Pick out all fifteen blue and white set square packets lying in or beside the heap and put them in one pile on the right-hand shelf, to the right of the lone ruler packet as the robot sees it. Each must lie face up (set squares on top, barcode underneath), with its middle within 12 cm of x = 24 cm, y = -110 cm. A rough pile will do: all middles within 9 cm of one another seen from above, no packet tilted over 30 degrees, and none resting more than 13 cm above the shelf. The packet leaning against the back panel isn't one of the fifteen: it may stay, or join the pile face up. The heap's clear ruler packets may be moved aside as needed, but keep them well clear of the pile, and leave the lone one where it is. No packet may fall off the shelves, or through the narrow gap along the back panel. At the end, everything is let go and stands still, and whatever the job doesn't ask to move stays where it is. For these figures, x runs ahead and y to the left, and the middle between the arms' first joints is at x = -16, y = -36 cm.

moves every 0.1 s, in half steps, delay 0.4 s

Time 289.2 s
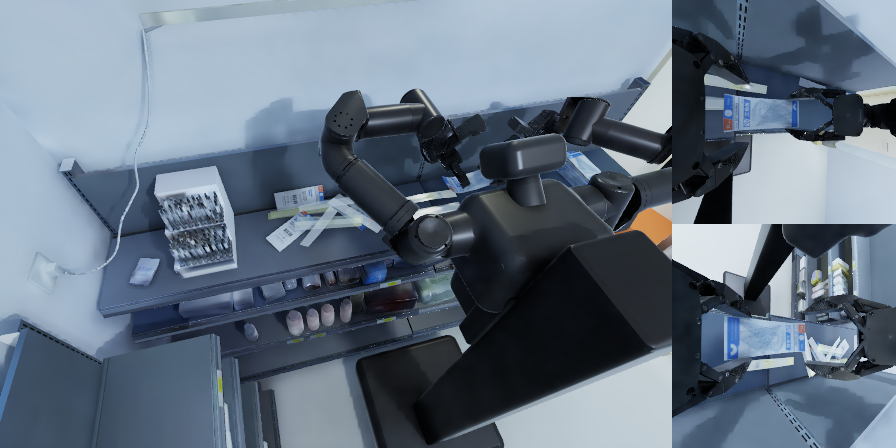C553 R635715467437577489487503599076e731652408 L606706456553583516528500404103e502631411

R743540538496580497490e505468418
R831524526507606497490e497456396
R776528503500580490490e496466422
R747508464502566488490e489468437
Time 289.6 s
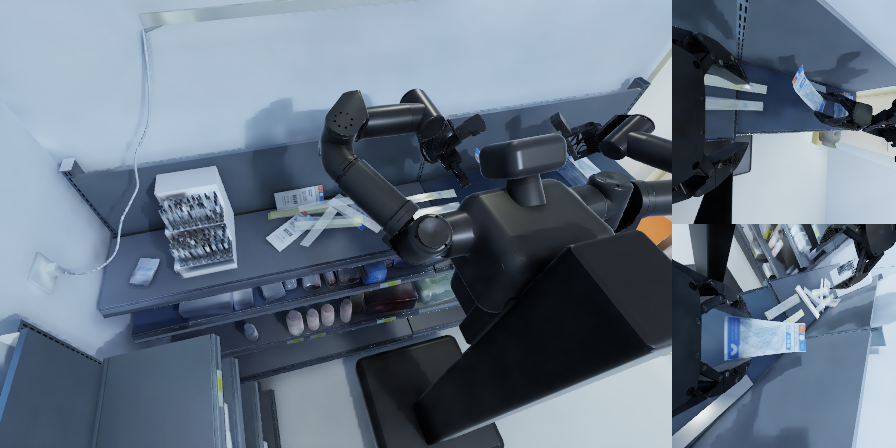C553 R674724484435573521543513589076e734647391 L606706456553583516528500404103e502631411

R757484451509570485490e485464436
R703494447503552484490e489472451
R594494464501524494490e494486479
R535498486500510498490e497496493
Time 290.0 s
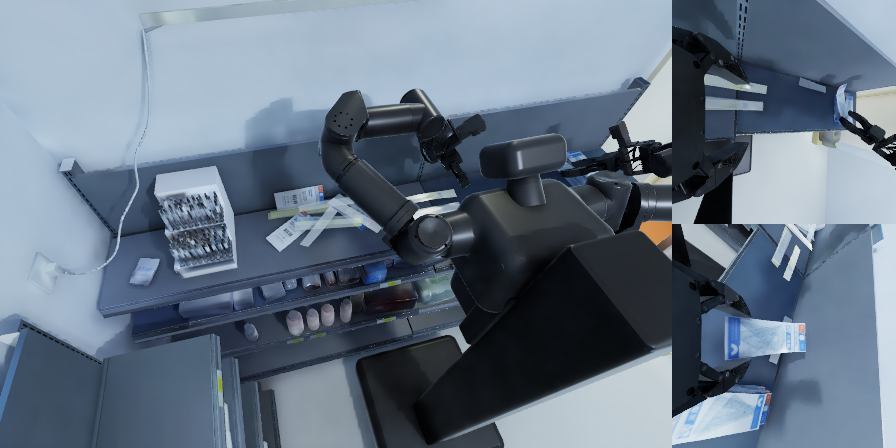C553 R723726488457571556584508554076e734641376 L606706456553583516528500404103e502631411

R526502489498506498490
R500504498
hold
hold
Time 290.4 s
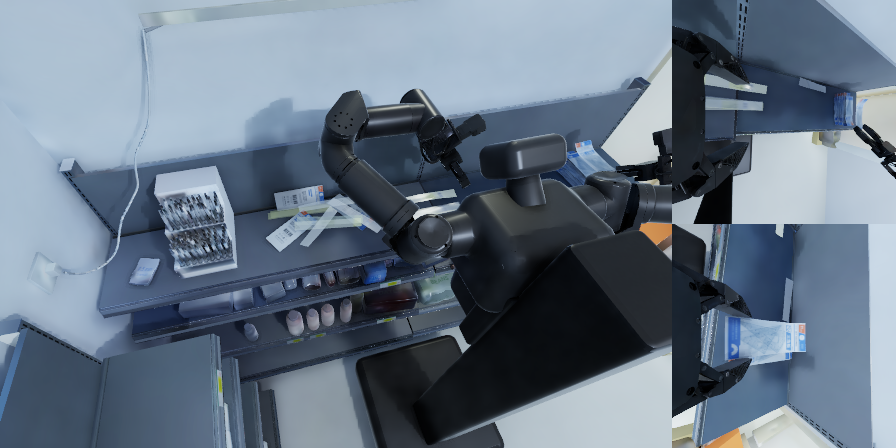C553 R754724480479572566596501529076e732637370 L606706456553583516528500404103e502631410

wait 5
L480504511500496498500e486500487
L424516537503490496500e455502457
L360530552505484495500e423508419
L322540541505482493500e407518385
L326544509504486489500e411530372
L361540481500492488500e430534384
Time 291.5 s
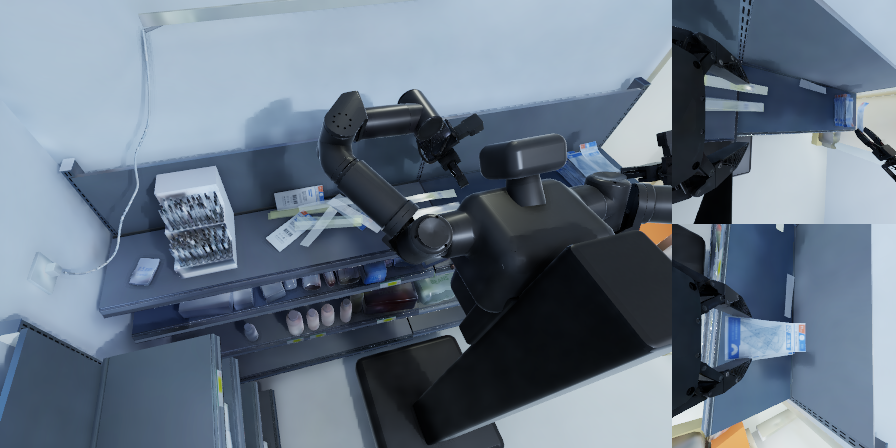C553 R754724480479572566596501529076e732637369 L601707459554582518530501405103e498631405

L416526472499496492500e459528421
L468508486e484512465
L499498496
L504498501
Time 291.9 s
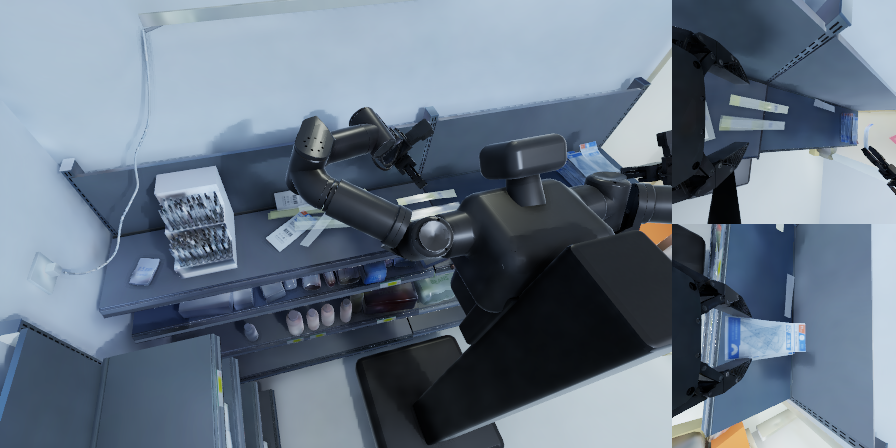C553 R754724480479572566596501529076e732637369 L568716462557579524537501407103e484635388

L504498499
L504498499
hold
hold
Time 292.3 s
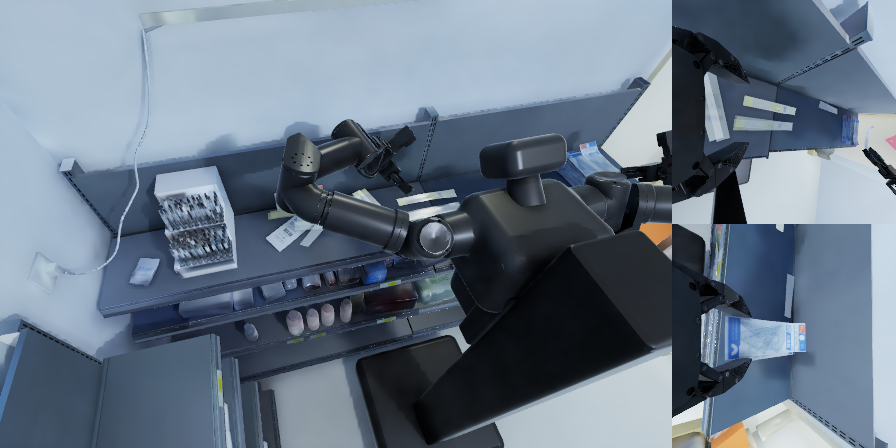C553 R754724480479572566596501529076e732637369 L564717460558578525538501408103e479639378

hold
L481502513501498496500e496510491
L424514535504490489500e482532462
L348542541507482483500e471558428
L299576510504480487500e471572405
L304598468497484493500e480568407
L366580455494488497500e489548435
L440542471496492497500e498520469
L485510491
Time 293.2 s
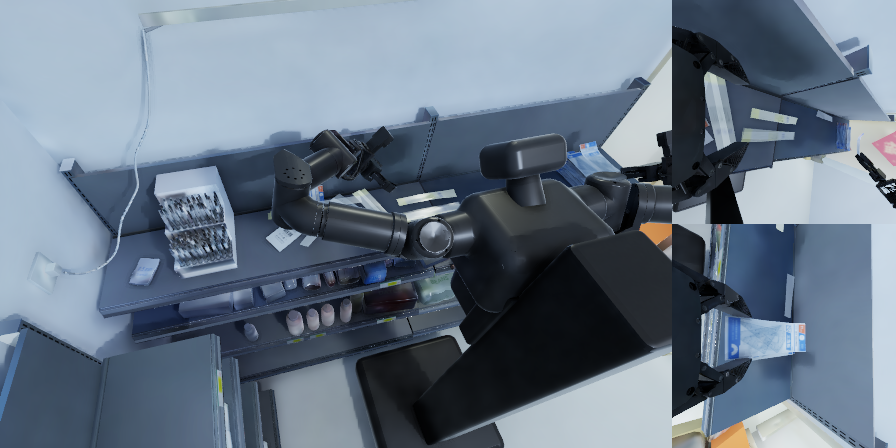C553 R754724480479572566596501529076e732637369 L535726465563571533544503410103e476646369

L496496501
L496498501
hold
hold
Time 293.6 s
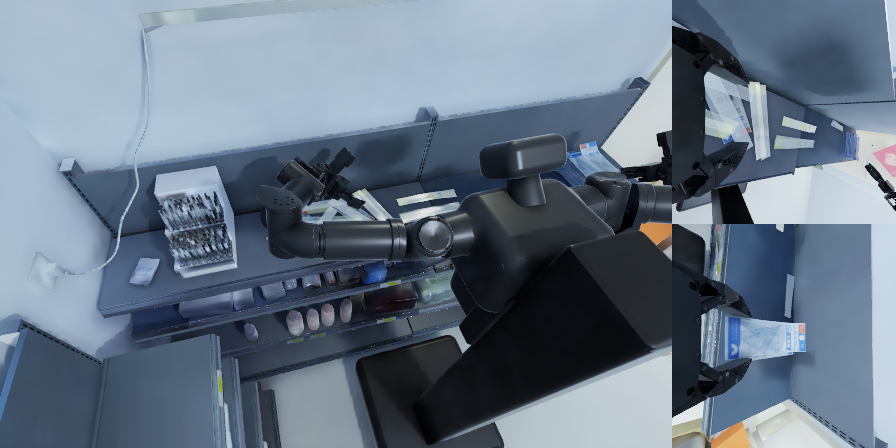C553 R754724480479572566596501529076e732637369 L524733460562571534548500412103e475652360

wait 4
R500506510 L499508506500500500460
R501512518 L498516512500500500460
R502516525 L497524514498500502460
R506514525 L497526514498500502466
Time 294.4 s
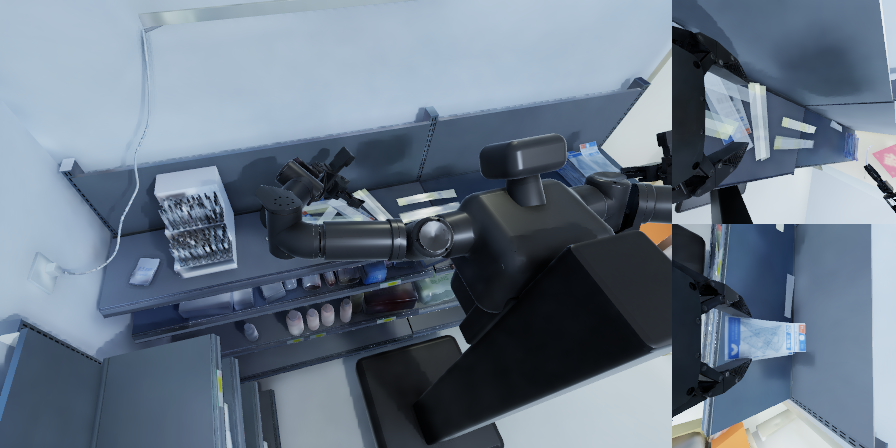C553 R754724480479572566596501529076e732637370 L523733460562570534548500412103e475652361

R504514525 L499524514500500500481
R504514523 L500522512500500500490
R504514523 L498524512
R504514525 L499524514
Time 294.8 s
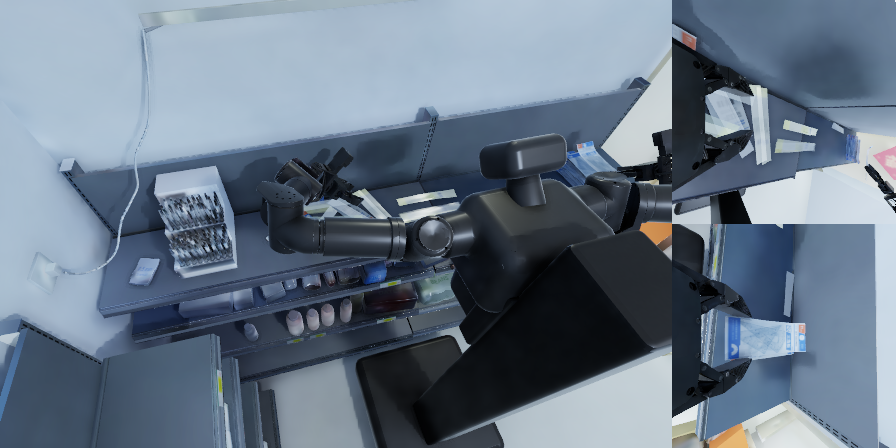C553 R754727484479572566596501530076e733639374 L522736463562571534548500413058e475651364

R504514525 L499524514
R504514523 L499520514
R504512521 L499518516
R503512517 L499516516
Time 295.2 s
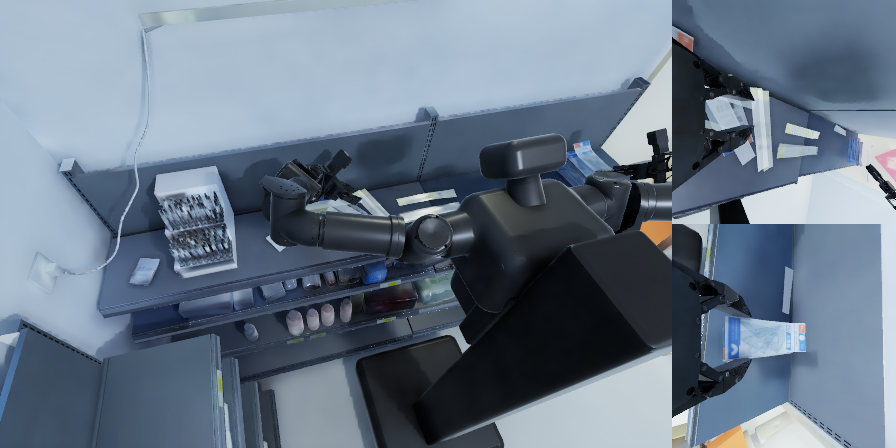C553 R754730489479572566596501529076e734642378 L521741466562571535549501413048e476651369

R503510515 L499516516
R504510513 L501514514
R502508513 L501512514
R503504509 L503508509
